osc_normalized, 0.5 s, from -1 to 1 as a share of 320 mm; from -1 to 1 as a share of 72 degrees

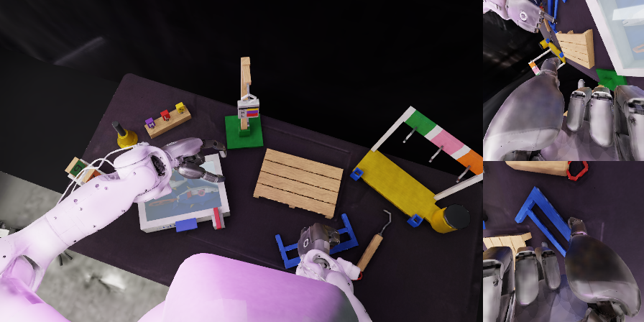R 355 -161 30, 33 -55 -77, -84 -54 3, 71, tips -62 -53 199, -58 -137 199, -27 -77 97, -7 -80 91, 11 -88 81. L 444 166 157, -2 -75 -66, 91 26 -33, 64, tips -57 59 196, -56 133 197, -27 77 97, -6 80 92, 12 87 83. Camera 179 28 1032, 32 10 -94, 28 -96 0

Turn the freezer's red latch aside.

[-0.026, 0.039, 0.056, 0.000, 0.000, 0.000, -0.57, 0.000, 0.000, 0.000, 0.000, 0.000, 0.000, 0.000, 0.000, 0.000, 0.000, 0.000, 0.000, 0.000, 0.000, 0.000, 0.000, 0.000, 0.000, 0.000, 0.000, 0.000, -0.36, 0.000, 0.000, 0.000, 0.000, 0.000, 0.000, 0.000, 0.000, 0.000, 0.000, 0.000, 0.000, 0.000, 0.000, 0.000]
